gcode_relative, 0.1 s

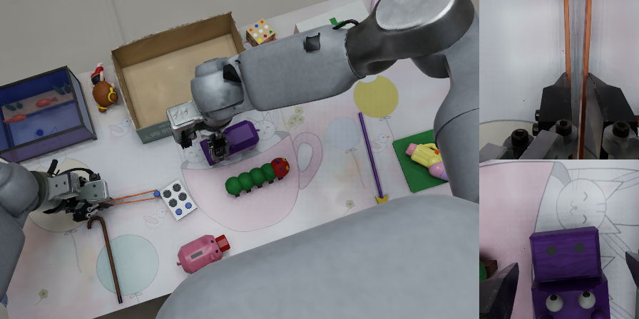R 401 8 92, -2 13 -99, 99 11 -1, 71. L 355 257 29, -5 -39 -92, -99 12 1, 12. Camera 99 33 1221, 21 -7 -97, -31 -95 0

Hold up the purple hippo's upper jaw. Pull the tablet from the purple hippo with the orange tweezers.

T1 G91 G1 X-0.4 Y-0.4 Z0.1 A0.0 B0.0 C0.0 S70.9
T2 G91 G1 X0.0 Y0.0 Z0.0 A0.0 B0.0 C0.0 S0.0
